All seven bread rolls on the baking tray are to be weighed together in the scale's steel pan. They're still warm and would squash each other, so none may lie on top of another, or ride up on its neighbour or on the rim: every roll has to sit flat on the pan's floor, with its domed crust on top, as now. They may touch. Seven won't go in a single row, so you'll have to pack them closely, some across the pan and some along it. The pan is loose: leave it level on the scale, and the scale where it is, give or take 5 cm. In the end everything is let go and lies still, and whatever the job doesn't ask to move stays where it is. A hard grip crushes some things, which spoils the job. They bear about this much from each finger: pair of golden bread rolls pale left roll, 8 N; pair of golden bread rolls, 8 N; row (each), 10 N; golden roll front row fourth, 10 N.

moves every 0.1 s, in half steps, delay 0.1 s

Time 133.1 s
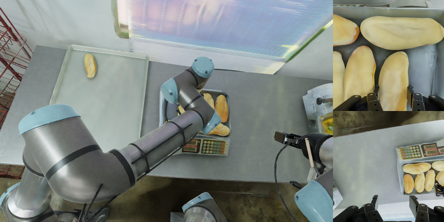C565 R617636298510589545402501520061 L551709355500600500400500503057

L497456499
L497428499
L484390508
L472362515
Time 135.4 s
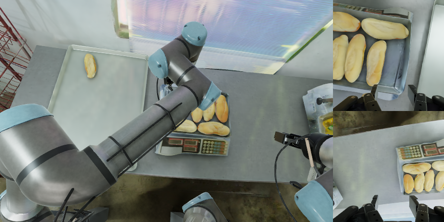C565 R617636298510589545402501520061 L533683369500600501401500488059

L275584688498490501500
L324566638499492498500
L255586667499490498500
L306570625500492500500
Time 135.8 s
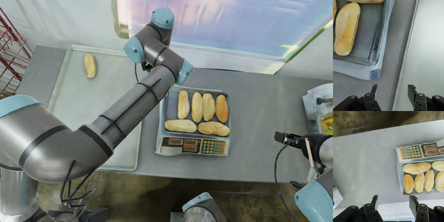C565 R617636298510589545402501520061 L509692389500600500401500484059

L232590647500490500500
L288572609500492500500
L221592622500490500500
L283572589500492500500
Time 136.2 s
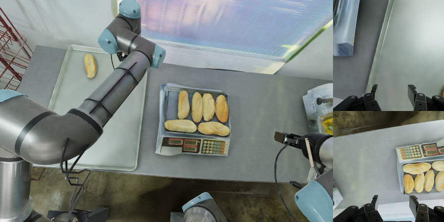C565 R617636298510589545402501520061 L481701405500600500402500481059

L227586591500490500500
L292566564500492500500
L257576560498492501500
L257576549498492501500
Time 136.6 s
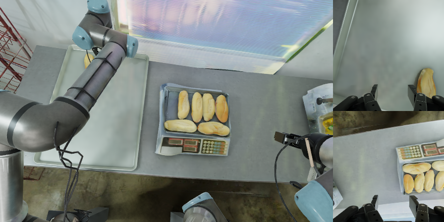C565 R617636298510589545402501520061 L452710415500600500403500477059

L309560535498494501500
L344550524
L402534515
L441522508
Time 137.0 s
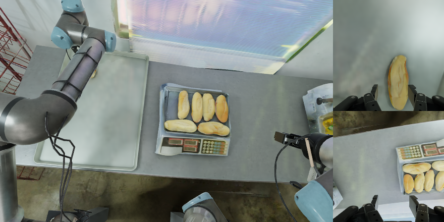C565 R617636298510589545402501520061 L429716420500600500403500475059

L469514505
L485510501
L494508501
L497506499
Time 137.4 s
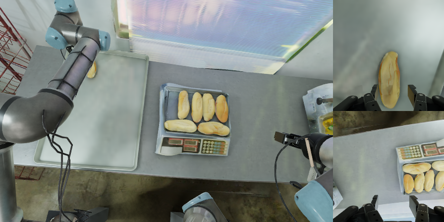C565 R617636298510589545402501520061 L425718420500600500403500474059

hold
hold
hold
hold
L505510502500498500519
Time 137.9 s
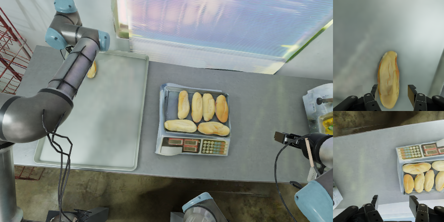C565 R617636298510589545402501520061 L425718420500600500403500474059

L508518503500500500519
L510528506500498500519
L510536506500500500519
L509532504500500500506
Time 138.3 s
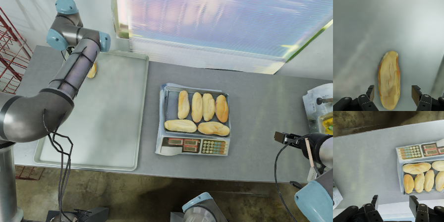C565 R617636298510589545402501520061 L426721420500600500403500474078

L506532503
L505532502
L504530503
L503530501
